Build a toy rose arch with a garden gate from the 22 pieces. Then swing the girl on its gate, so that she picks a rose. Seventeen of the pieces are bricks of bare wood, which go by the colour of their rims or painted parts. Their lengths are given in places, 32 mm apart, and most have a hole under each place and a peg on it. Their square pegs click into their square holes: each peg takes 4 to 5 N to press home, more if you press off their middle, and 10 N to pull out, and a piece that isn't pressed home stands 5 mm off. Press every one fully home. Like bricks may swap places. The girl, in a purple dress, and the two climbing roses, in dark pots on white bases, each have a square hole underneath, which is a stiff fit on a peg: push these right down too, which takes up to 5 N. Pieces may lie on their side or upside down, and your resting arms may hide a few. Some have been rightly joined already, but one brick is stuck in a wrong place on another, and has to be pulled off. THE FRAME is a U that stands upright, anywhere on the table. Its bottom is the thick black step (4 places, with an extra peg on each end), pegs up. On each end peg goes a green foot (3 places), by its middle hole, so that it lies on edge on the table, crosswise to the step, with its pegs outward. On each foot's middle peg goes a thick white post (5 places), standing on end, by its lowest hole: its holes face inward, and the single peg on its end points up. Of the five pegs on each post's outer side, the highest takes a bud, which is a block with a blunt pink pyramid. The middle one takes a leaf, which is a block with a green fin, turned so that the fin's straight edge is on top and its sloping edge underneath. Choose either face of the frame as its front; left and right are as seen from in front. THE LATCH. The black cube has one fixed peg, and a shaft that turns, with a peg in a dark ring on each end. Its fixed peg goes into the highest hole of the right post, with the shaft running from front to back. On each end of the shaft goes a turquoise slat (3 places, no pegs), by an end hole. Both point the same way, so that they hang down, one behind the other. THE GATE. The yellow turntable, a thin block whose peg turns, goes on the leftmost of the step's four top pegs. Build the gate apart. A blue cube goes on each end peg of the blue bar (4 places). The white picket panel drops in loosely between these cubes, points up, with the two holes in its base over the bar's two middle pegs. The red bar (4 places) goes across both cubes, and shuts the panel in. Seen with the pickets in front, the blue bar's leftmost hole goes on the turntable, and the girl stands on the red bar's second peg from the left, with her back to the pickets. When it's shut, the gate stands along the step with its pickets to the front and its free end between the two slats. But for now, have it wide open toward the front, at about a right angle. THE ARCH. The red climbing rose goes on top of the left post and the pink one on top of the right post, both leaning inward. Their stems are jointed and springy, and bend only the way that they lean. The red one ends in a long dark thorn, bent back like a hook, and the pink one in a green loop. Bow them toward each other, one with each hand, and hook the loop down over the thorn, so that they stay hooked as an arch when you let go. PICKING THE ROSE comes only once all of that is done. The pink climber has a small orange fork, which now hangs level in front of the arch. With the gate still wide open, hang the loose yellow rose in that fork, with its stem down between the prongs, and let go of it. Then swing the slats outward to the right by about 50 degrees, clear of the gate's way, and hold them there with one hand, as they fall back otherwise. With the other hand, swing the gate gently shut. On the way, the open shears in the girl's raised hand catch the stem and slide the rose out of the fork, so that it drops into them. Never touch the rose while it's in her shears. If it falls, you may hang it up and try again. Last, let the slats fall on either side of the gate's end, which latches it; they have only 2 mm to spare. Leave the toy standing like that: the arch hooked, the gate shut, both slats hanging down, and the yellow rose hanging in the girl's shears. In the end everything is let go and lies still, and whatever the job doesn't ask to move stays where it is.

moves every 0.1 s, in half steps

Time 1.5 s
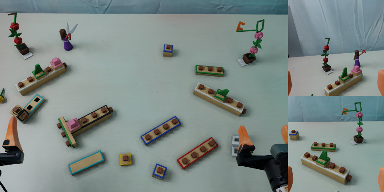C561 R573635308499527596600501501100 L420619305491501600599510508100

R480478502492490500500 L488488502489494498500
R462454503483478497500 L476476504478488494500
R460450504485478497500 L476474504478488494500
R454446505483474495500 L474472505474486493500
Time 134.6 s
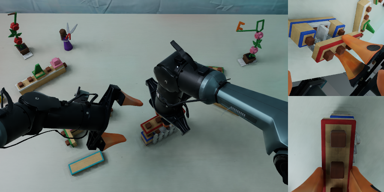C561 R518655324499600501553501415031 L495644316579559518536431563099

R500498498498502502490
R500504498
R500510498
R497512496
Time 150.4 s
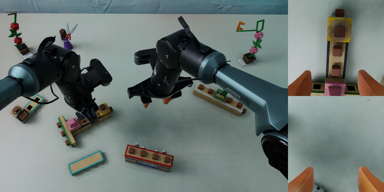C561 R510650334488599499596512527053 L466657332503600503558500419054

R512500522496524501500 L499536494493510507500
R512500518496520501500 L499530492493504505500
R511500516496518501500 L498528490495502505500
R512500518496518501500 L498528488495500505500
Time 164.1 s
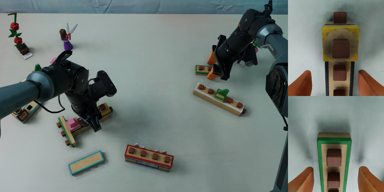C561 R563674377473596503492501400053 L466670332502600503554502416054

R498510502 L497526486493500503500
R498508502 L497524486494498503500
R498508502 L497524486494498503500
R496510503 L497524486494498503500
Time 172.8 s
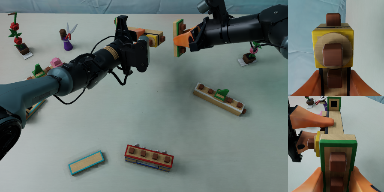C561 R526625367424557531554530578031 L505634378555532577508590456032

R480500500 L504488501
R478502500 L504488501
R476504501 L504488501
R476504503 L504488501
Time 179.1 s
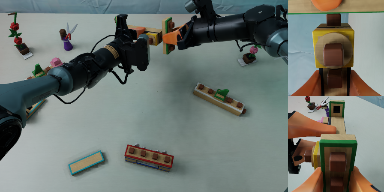C561 R519627371422555530553530580031 L505632378555531577510590457031

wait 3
R505500493
R510500490
R510500490
R507496493
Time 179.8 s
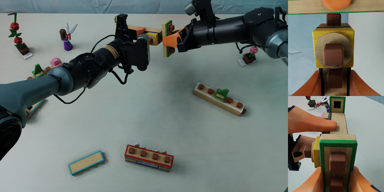C561 R519629370423556529552531580031 L505632378555531577510590457031

R502492498
R498490500
R496490503
R494490503
R499492506
R502492512
R502492510
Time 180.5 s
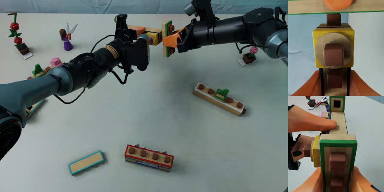C561 R519629370423556529552530580031 L505632378555531578510590457031

R501492508
R498492502
R496490499
R495490495
R495490493
R493488495
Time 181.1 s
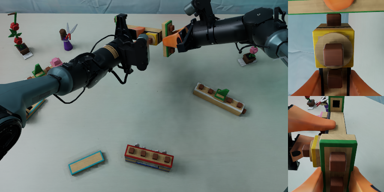C561 R519629370423556530553530579031 L505632378555531578510590457031

R493484495
R496484499
R498486502
R499486506
R501488508
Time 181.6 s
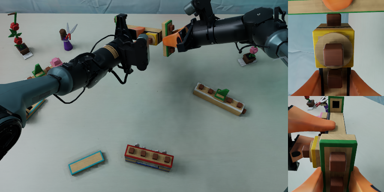C561 R519629371423556530553530580031 L505632378555531578510590457031

R501492506
R502498502
R499498496
R497496493
R494496491
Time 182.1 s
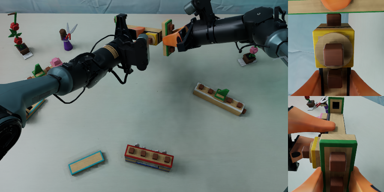C561 R519629371423556530552530580031 L505633378555531578510590457031

R494494489
R494492491
R495488495
R496488499
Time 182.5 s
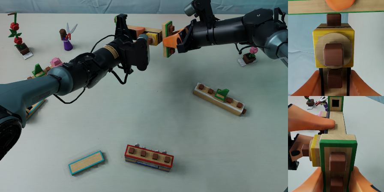C561 R519629370423556530553530579031 L505633378555531577510590457031

R499488504
R496488503
R493488503
R494488503
R494488501
R494488501
R494488503
R494488503
R494488501
R494488501
R494488501
R494488501
R494488501
R494490501
R494492501
R496494501 L502502498
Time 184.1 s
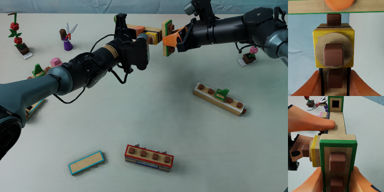C561 R519628371423556530553530580031 L505632379555530578511590457031

R496494501 L502504498
R496496499 L502502498
R496498499 L502504498
R498498498 L502504498
R505494493 L502502498
R512490490 L502502498
R512490490 L502502498
R508490490
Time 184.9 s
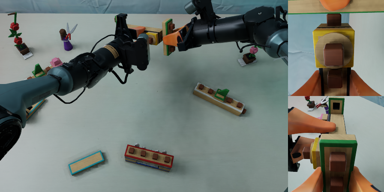C561 R519628370423556530552530580031 L506632378556530578511590457031

R502494491
R499498496
R500498498 L491506504
R498500500 L491506504
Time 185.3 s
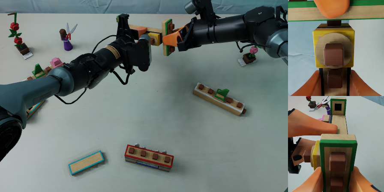C561 R519627370422556530552530580031 L507632378556530577510590458031

R498498498 L491506504
R497498494 L491506504
R497498494 L493506503
R499498494 L493506503
R502498498 L494504503
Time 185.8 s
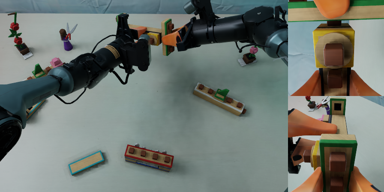C561 R519627370422556530552530580031 L506632378556530577510590458031

R502498502 L494504503
R505500505 L494506503
R507500507 L493506503
R507502507 L494504503
R507504505 L494506503
R504502499 L494506503
R501502496 L494506503
R499502492 L494506503
R498502490 L494504503
R499498492 L494504503
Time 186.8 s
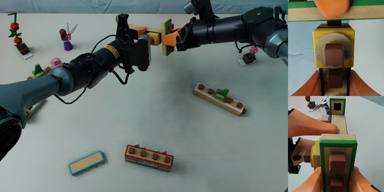C561 R518628370423556530553530579031 L506632378556530577510590458031

R499492494 L494504503
R500492498 L494504503
R502494502 L494504503
R505494505 L494504503
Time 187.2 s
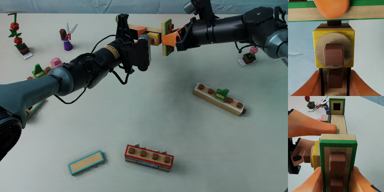C561 R518627370423556530553531579031 L506632378556530577510590458031

R506494509 L496504503
R505496507 L496504503
R505498503 L496506501
R504498497 L498506500
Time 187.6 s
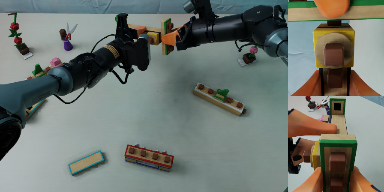C561 R518627371422556530552530580031 L506631378556530577510590458031

R501500494 L498506500
R501500496 L498506500
R502500500 L498506500
L498506500
L498504500
L498504500
L498504500
L498506500
L498504500
L498504500
L498504500
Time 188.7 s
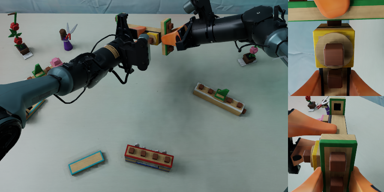C561 R518627371422556530552530580031 L506632378556530577510590458031

L498504500
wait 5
R498500502
R494500503
R493500505502500502490
R491502508
R489502506 L506498497500502500490
R489502504 L511494494502504500490
R486504503499498504490 L518490488504506499490
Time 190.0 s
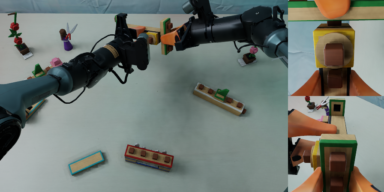C561 R518627371423555531553529580031 L505632378555530578511590457031

R486506503 L524486485506508499490
R484506501 L527482483506508499490
R482506499 L535478479508510499490
R482508499 L538476476510512498490
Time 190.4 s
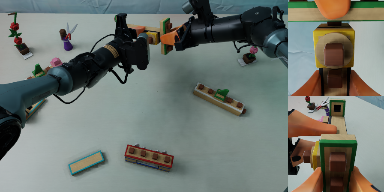C561 R517627371422555531552529580031 L505632378555530578511590457031

R479508498 L544470473510514498490
R477508498496496503490 L549468470512514498490
R477508498494496503490 L553464470512516498490
R475508497494496503490 L559460466514518497490
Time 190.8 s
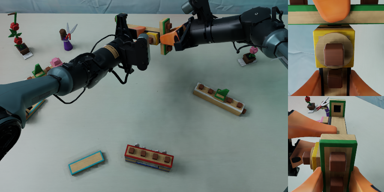C561 R517628371422555531553529580031 L506632378556530577511590458031

R473510497497496505490 L562456464515518495490
R473508497496496503490 L559456466513518495490
R475508497496494503490 L559458466514518497490
R473508497498494502490 L559458466513518495490
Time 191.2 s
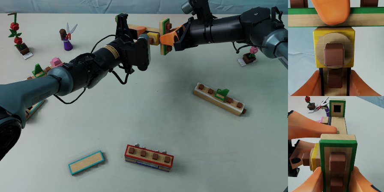C561 R517628371422555531553530580031 L506632378556530577511590457031

R475508497500494502490 L559456466512518498490
R475508497496496503490 L559456466513516495490
R475506497495496505490 L559458466517516495490
R475506497497496505490 L559456466517516495490
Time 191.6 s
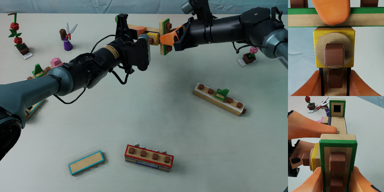C561 R517628371422555531553530580031 L506632378556530577511590458031

R475508497498494502490 L559456466516518497490
R479506498 L548464473512514498490
R484504499498498502490 L537474479508510499490
R484504499 L537474479508512499490
R488504500 L530478484506510499490
R490502500 L522484488504506499490
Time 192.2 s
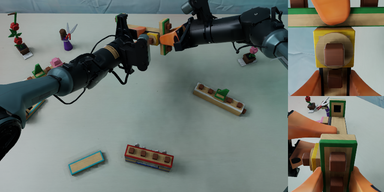C561 R517628371422555531552530580031 L506632378556529577511590458031

R492502501 L517488491504504501490
R492502501 L519488490504506501490
R494500501 L515490493504504501490
R496500503 L509494496
R498500502500500500490 L506496499502502502490
R498498502 L502498500500500502490
R501498504 L498502502
R501498504
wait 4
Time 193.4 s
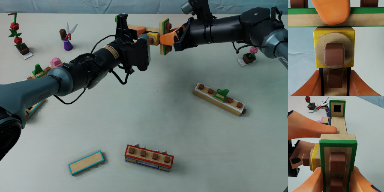C561 R517628371422555531552530580031 L506632378556529577511590458031

hold
hold
hold
hold
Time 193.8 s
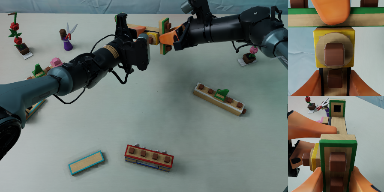C561 R517628371422555531552529580031 L506631378556529578511590458031

hold
R500500498500500500523
R500500500500500500523
R500500500500500500518
hold
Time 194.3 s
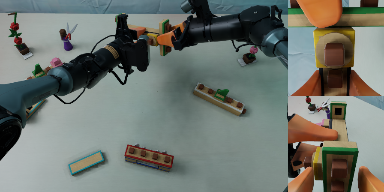C561 R517627372422554531552529580053 L506632378556530577509590458031

R502504498
R502506498
R502506498
R502504498 L496494503491492485490
R502504498 L493492503483486473490
R502506498 L491490506477482464490
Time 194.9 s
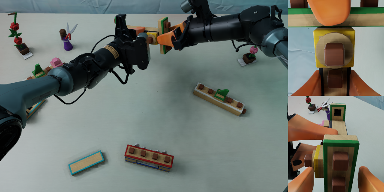C561 R517627372422554531552529580053 L505632378555530578518587454031

R502504498 L489490506476480460490
R502504498 L489488504476480458490
R502506498 L489488504476480458490
R502506498 L488486502475480456490
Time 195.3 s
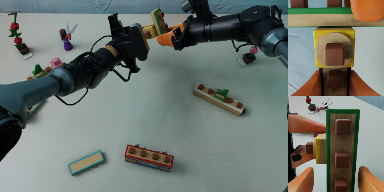C561 R517627372422554531552529580053 L503631380552529580541574447031

R502506498 L488486502475480456490
R502504498 L486486503477480455490
R502504498 L486486501478480457490
R502504498 L486484501478480457490
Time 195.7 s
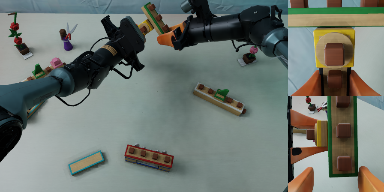C561 R517627372422554531552529580053 L501631382548529583562555444031

R502504498 L486482501479480455490
R502504498 L485484499479480455490
R502504498 L485484499479480455490
R502504498 L485484499481480455490
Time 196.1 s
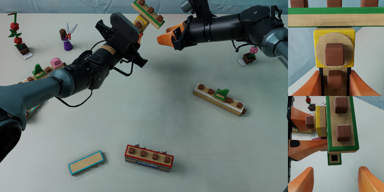C561 R517627371422555531552529580053 L498631382544529585579532447031

R502504498 L485482499481480455490
L484482499481480455490
L484480501483480454490
L484482501483480454490
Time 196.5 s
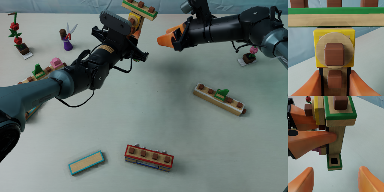C561 R517628371422555530552530580053 L495631383541529586589507456031

L485484499484480456490
L484484499484478456490
L484484499483478454490
L484484499485478454490
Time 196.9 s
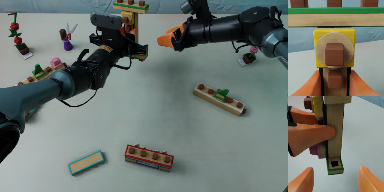C561 R517628371422555530552530580053 L493631383536530588593482468031

L483484497485480454490
R506494499 L485484497489484463490
R511492496 L489484498493488473490
R515488495 L491484498496490480490
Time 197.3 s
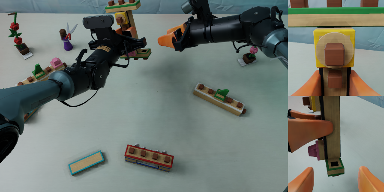C561 R517627371422555530552530580053 L490632383533531589590463479031

R517486493 L491484498499492484490
R517486493 L493484497499492484490
R517488491 L491484498499492484490
R515492493 L494484499500494488490
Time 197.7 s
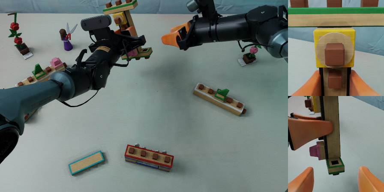C561 R519625370422554531552530580053 L490632383532531589588456484031

R509494494 L494482499500496492490
R506498497 L496482499503498495490
R504500497 L496482499
R504500497 L496482499
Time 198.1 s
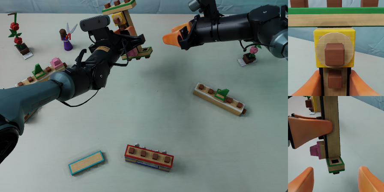C561 R520625370422554531552530580053 L489632383532532590588454485031

R504500497 L498482498
R504500497 L496482499
R504500497 L498482498
L498482498
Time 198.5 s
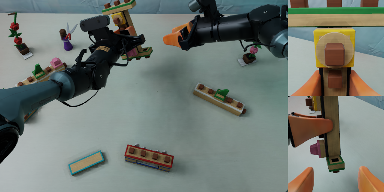C561 R520625370422554531552530580053 L489632383532532590588454485031

L498482498
L498482498
L498482498
L498486498
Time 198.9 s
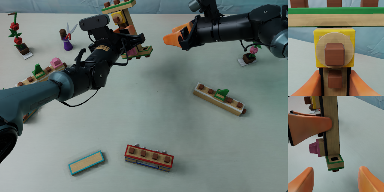C561 R520625370422554531552530580053 L489631383532530590587454485031

L498492498
hold
hold
R519482492496504503500 L494500499495494487490
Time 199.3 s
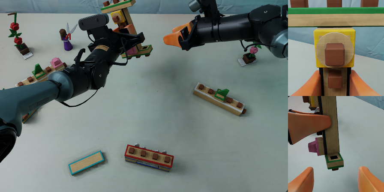C561 R521625369422554531552530580053 L489630383531530590587453485031

R540464484494508503500 L490500500489488472490
R520466490487520507500 L487502498485482462490
R490478500481530510500 L485504499482480459490
R467494508476536515500 L485506499482480457490
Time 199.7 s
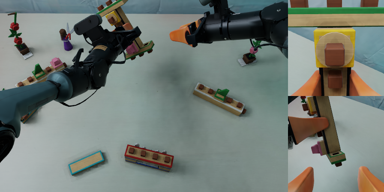C561 R523620368423554535559538571053 L487631383528531591577436497031

R456500514476540515500 L485508499482480457490
R456500514477542519500 L487508498484480456490
R456496516477542521500 L487510496484478456490
R458494514479542520500 L487510496484478458490
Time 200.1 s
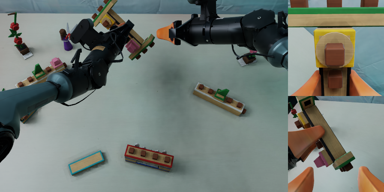C561 R516620369427554543568552551053 L484633382524533591559420513031

R458496512480542522500 L487508496484478458490
R461496509480544522500 L487508496484480458490
R465498507480542524500 L487508494484480456490
R466498504480542524500 L487510494484480456490
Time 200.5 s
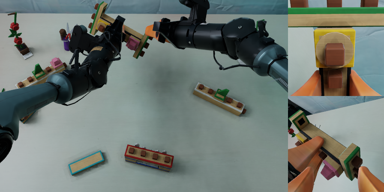C561 R509621370432552552571564528053 L482634381520535592536410526031

R470498504480542524500 L489512494484478458490
R472498501481542526500 L489512494484478458490
R473498499482542526500 L491512494484478458490
R477500496482542526500 L491512494486478458490
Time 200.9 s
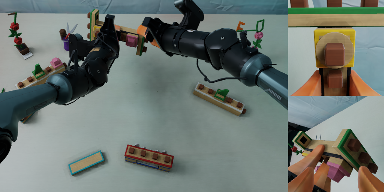C561 R504621369438550560566575505053 L481636380516538591509407537031

R481500496483542528500 L491512494486478458490
R482500493485542527500 L493508495490486471490
R486500490485542527500 L497506496493494485490
R488500490487542529500 L500504498
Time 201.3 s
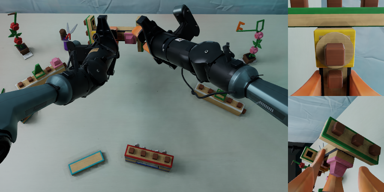C561 R501622367445548569553583484053 L480637379514539591492409541031

R490500488487542529500 L500504498
R491502487488542531500 L502506498
R495502485490542530500 L502506498
R497502484492540532500 L502506498
